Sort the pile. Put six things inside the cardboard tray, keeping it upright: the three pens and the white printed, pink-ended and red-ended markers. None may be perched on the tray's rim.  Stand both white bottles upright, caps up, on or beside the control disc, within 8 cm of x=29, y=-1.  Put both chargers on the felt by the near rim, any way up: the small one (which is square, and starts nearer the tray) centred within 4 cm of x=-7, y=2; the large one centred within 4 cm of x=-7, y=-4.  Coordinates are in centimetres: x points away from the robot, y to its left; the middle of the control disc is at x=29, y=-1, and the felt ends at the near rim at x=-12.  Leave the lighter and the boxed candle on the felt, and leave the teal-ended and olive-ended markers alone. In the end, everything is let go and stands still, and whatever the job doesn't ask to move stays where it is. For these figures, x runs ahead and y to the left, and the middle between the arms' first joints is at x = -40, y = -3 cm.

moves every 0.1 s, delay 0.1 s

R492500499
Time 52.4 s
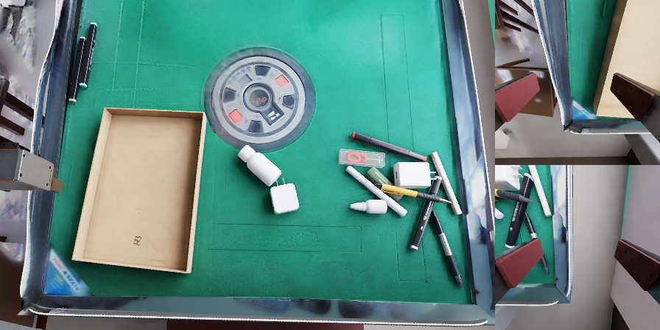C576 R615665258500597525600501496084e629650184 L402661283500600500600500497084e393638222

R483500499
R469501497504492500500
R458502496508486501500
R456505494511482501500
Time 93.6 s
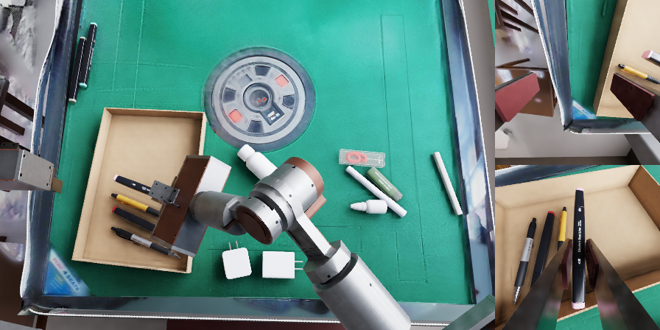C576 R454677281440577524538501593014e561633211 L402661283500600500600500497084e393638222

R498517502
R502513502e507501505
R502509501e509500508
R501503502500501500514
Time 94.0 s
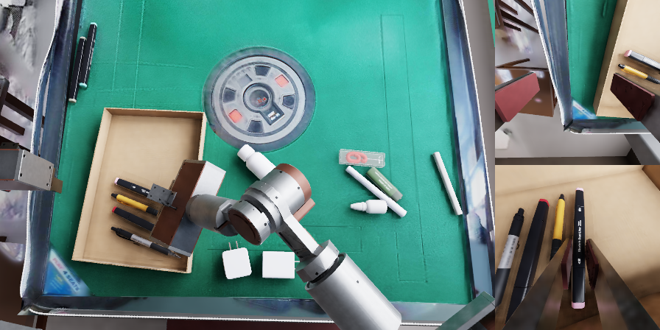C576 R452682281440577524537500593014e561632212 L402661283500600500600500497084e393638222

R502502503500501500508
R501501503
R501500503
R501500502
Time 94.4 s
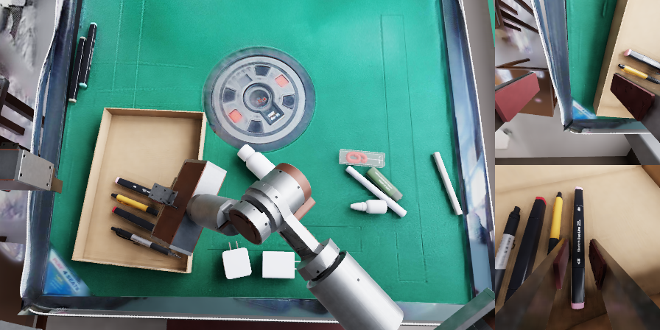C576 R452683281440577524538501593023e562632213 L402661283500600500600500497084e393638222

R502500502
R502500502e503499503
hold
hold
hold
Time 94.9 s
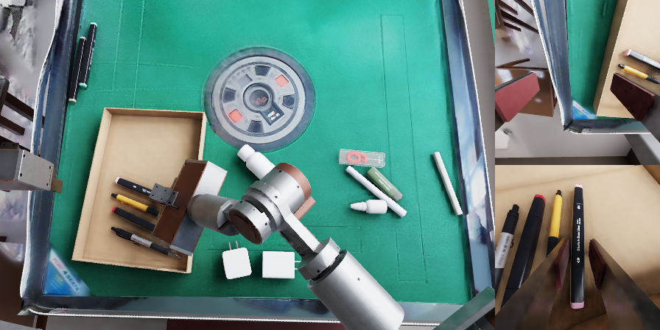C576 R453683281441577524538501593022e562632213 L402661283500600500600500497084e393638222

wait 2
R500491500
R501483500
R517475502500501500500
R532469504500502500500
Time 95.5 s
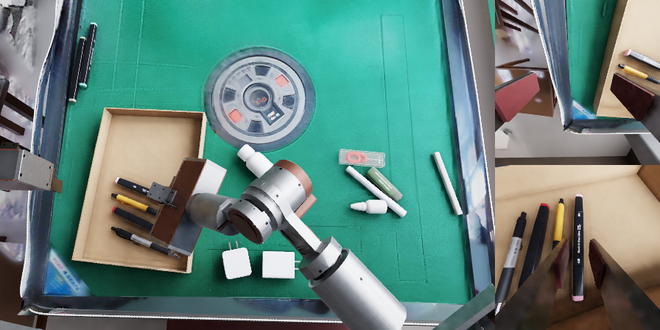C576 R454678281440577524538501593022e565633214 L402661283500600500600500497084e393638222

R552478508501507501500e546515508
R564487509501510501500e555520502
R570497508501512500500
R570500509501514501500
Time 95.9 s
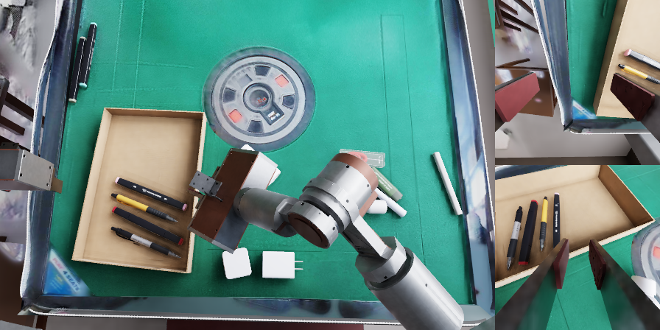C576 R479668285443575533551500586022e584640214 L402661283500600500600500497084e393638222

R571502508502515501504
R570502508501515501500
R569502508501514501505
R570502508502514501500
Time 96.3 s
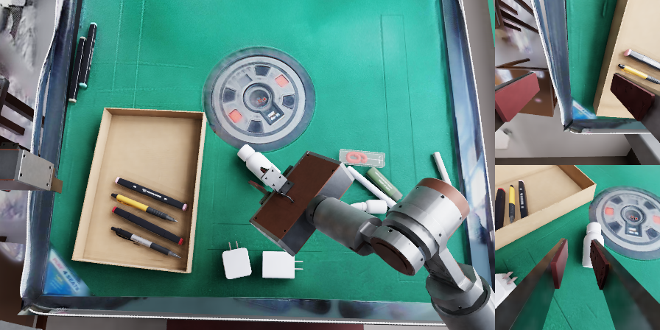C576 R505668288449573545566500575026e600647206 L402661283500600500600500497084e393638222

R570503507501514500500
R568501507501514501500
R570502508501515501500
R570502507501515501500
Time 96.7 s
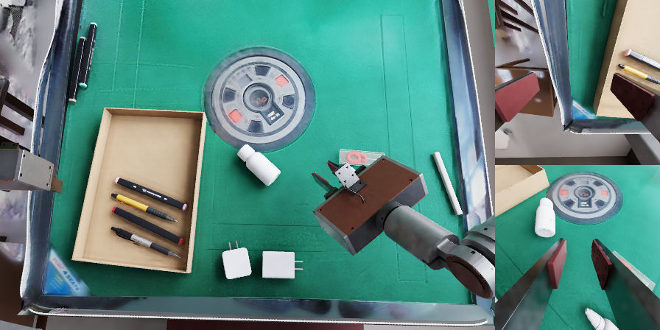C576 R539668291461571558583499556028e618650193 L402661283500600500600500497084e393638222

R569501507502514501500
R569502507502514501500e527501472
R568502507501514501500e524500473
R568503507501514501500
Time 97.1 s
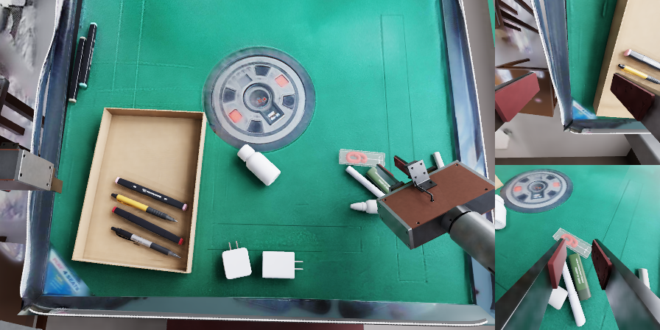C576 R568668294473569567593500537028e631650182 L402661283500600500600500497084e393638222

R562505506501510501500
R556507505500506500500
R537507503500503500500
R522509502
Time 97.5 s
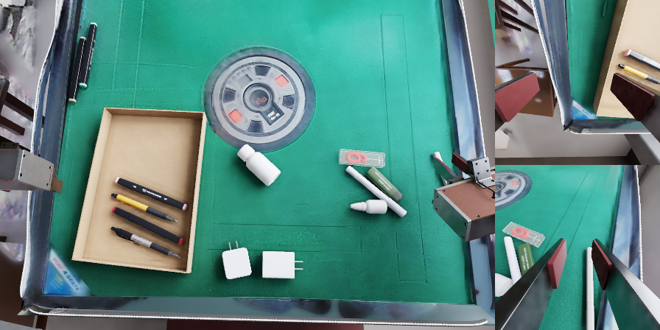C576 R590670296480568571596500527028e640649175 L402661283500600500600500497084e393638222

R509506500
hold
hold
hold
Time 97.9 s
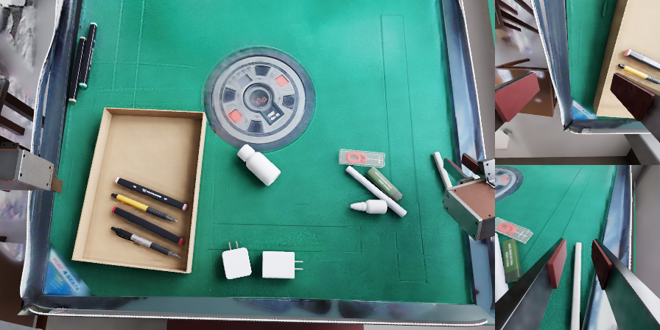C576 R594672296480568570596500527028e643648173 L402661283500600500600500497084e393638222

hold
R499504500
R500508500
R500516500500502500500
R500522500
R499521499
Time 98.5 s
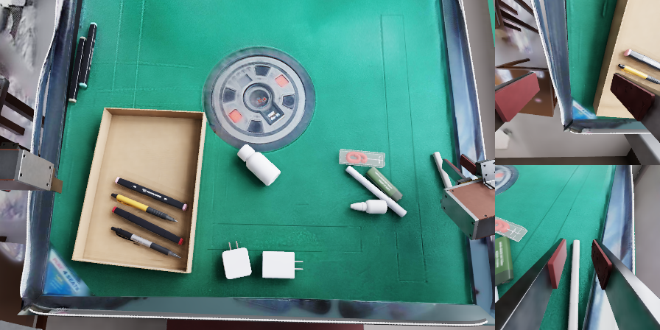C576 R594678296481568571597500525028e643648171 L402661283500600500600500497084e393638222

R500517499
R500512500
R500508500
R499504500500501500471
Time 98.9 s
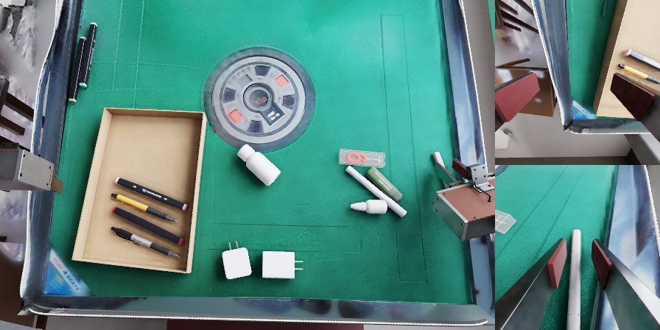C576 R594683296482568571597500525028e642649169 L402661283500600500600500497084e393638222

R499502500500501500471
R499501500500500500490
R500500500500500500490
R500500500500500500490
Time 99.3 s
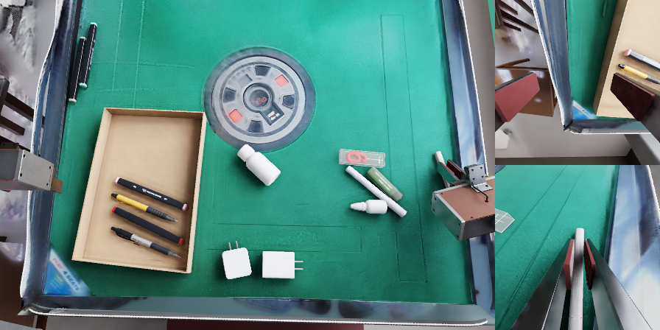C576 R594683296482568571597500524011e641649169 L402661283500600500600500497084e393638222

hold
R500492499
R500484500
R493467498
R485452497500498500490
R466454494501494501490
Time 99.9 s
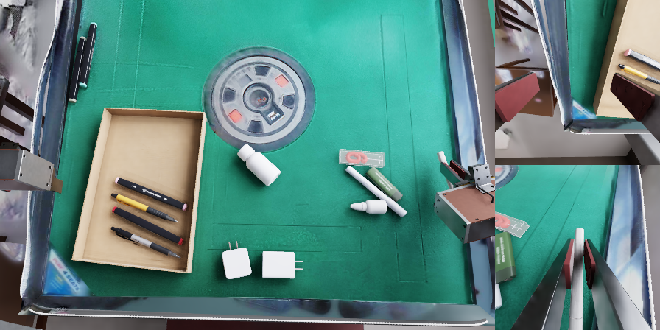C576 R591672294482569570597500525011e640649173 L402661283500600500600500497084e393638222

R450461490502491501490
R439475486502489502490
R436486486502488502490
R433493485502487502490
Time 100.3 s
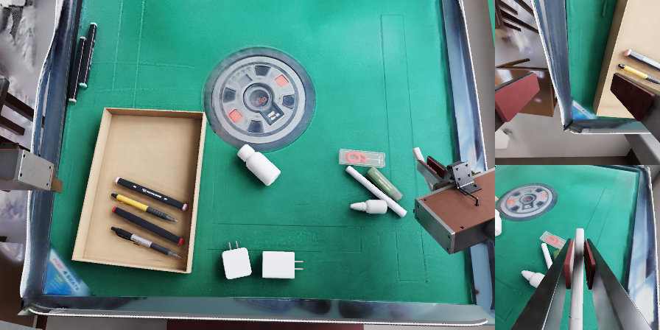C576 R567661290470566568592502540010e632650181 L402661283500600500600500497084e393638222

R432497485502487502490
R432499485502487502490e465507506
R432499485502487502490e464506506
R433499484501488502490
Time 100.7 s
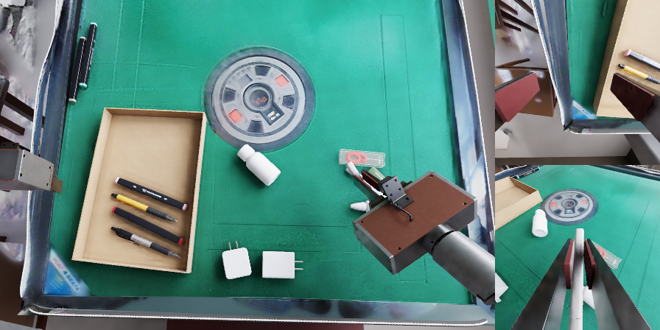C576 R538659284455563563582503557010e620653184 L402661283500600500600500497084e393638222

R432498484502487502490
R432498485502487502490
R433499484502487502490
R432498484502487502490
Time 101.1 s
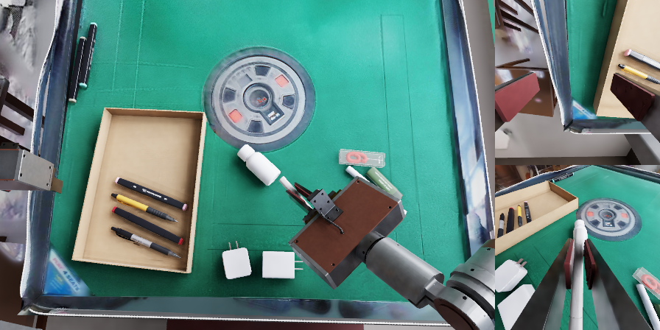C576 R509659278442560555570502572010e606653189 L402661283500600500600500497084e393638222

R432498484502487502490
R432498484502487502490
R432498484502487502490
R432499484502487502490
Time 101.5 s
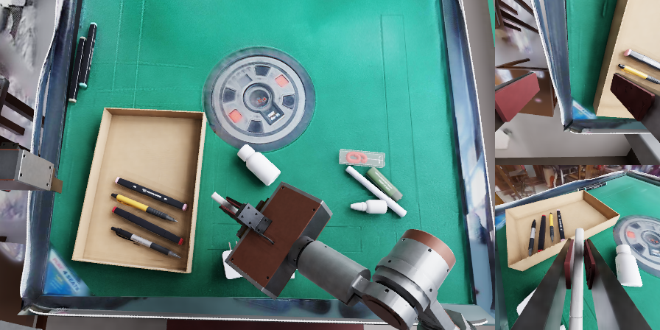C576 R481659272431558544555502584010e593651195 L402661283500600500600500497084e393638222

R432501484502487502490
R435509484501490502490
R437514484501492501490
R452525487501494501490
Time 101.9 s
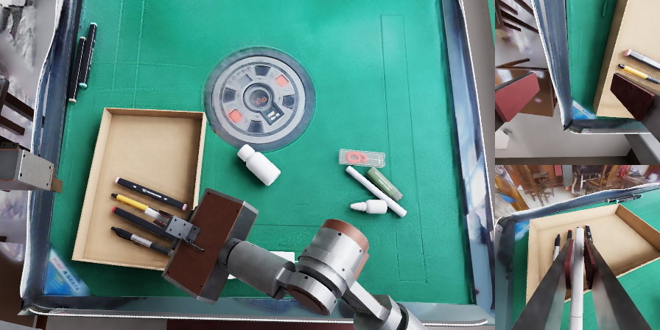C576 R452664266424555533541501591010e580647200 L402661283500600500600500497084e393638222

R468534492
R486532496
R496523498e503499505
R500515500e506499508
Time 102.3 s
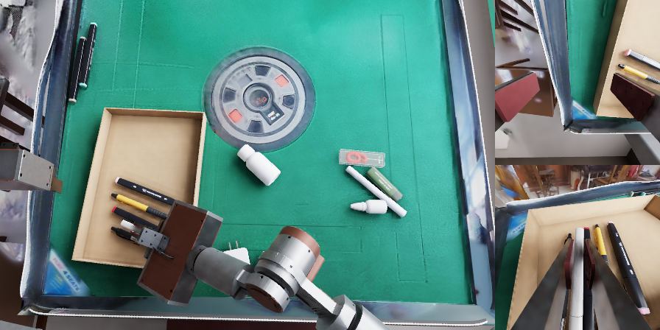C576 R443675264422554532538501592010e574645199 L402661283500600500600500497084e393638222

R500509501
R500505500500500500514
R500502500500500500508
hold
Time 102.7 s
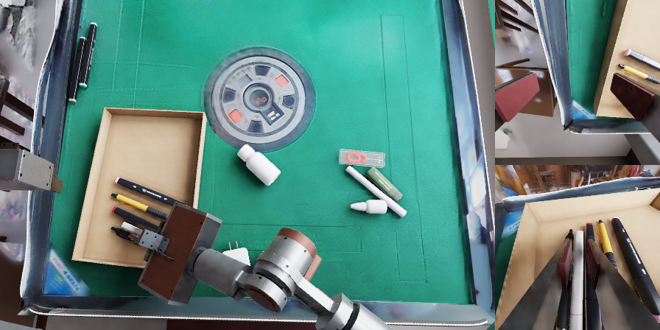C576 R444678264422554532538501592020e575645200 L402661283500600500600500497084e393638222

hold
hold
hold
R500493500 L508500501
R500485500 L516500503
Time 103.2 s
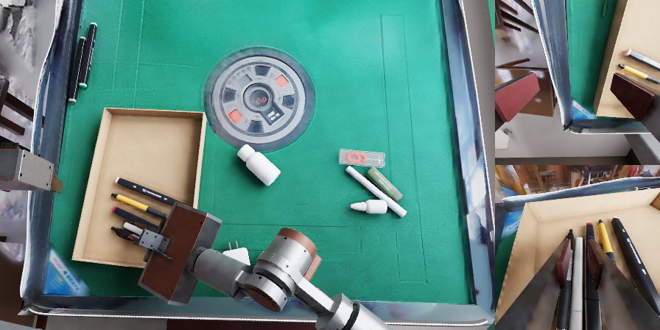C576 R444678264422554532538501592018e575645201 L402662283500600500600500497084e394638222

R509470501 L535500506499498499500
R518459503500500499500 L549500508497496499500
R538464508499501496500e524498518 L561499509494490497500
R554471511498502495500e534499520 L567499510491484495500
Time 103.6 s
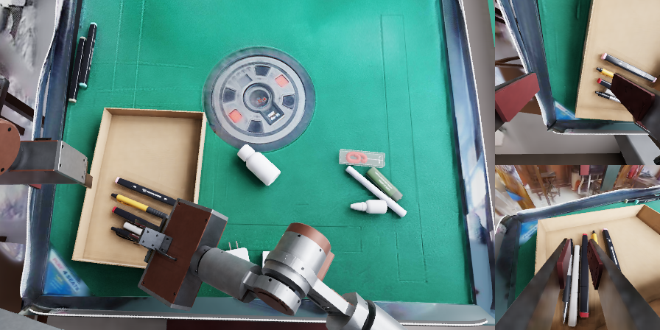C576 R452663264424557531538501592018e580645204 L422662285502600494600498506084e408635227

R564483513497503493500 L570498511489482495488
R566492512497503493500 L569498511489481495488e537476520
R566497512497502493500 L569498511489482494483e529475519
R565501512497503493500 L567498510489483494487
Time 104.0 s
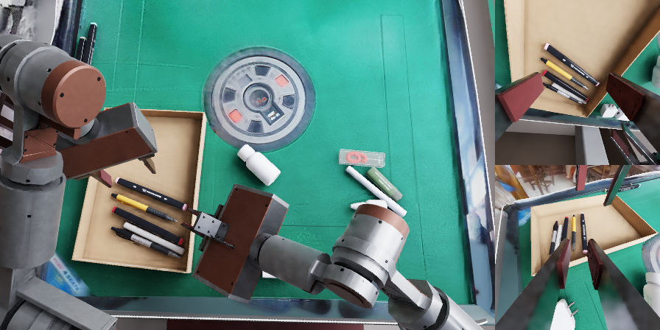C576 R479658269431565531542501591018e596645209 L450663289512597479593496535066e427626234

R567501513497503493500 L570498511489482495491
R567501512497503493500 L570498511490482495495e524471516
R566501511497503493500 L568500510490482494500e510473517
R567501511496503493500e536496500 L567503511489482494500
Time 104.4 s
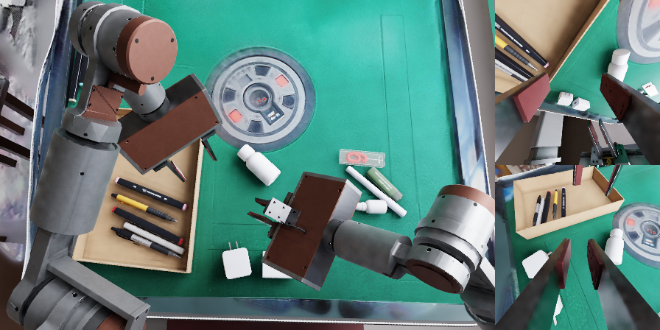C576 R508659273439573530546501589018e613643211 L481663292527591469579497561058e438614241

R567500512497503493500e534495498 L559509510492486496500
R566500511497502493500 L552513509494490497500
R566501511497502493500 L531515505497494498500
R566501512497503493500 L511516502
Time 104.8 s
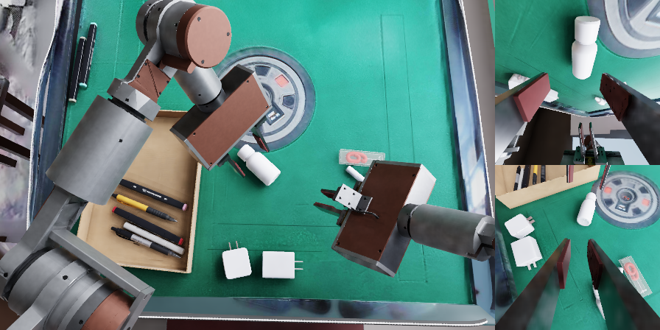C576 R536659277448581528549501587018e629640211 L501667295537586466568500574058e439604247

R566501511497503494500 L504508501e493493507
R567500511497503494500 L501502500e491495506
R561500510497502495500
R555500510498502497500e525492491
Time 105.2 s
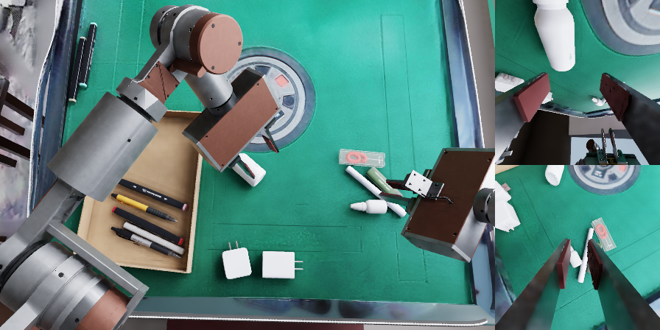C576 R563659280456586526551500586018e643635209 L503670295537586466568500573058e437602249

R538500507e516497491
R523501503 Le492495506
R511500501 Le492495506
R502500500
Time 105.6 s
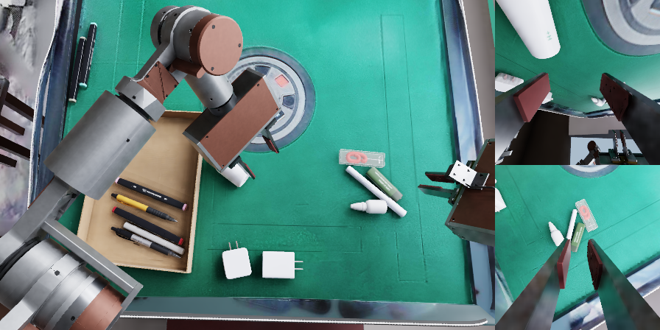C576 R574658283457586526552500585018e649633207 L503670295537586466568500574058e436602250

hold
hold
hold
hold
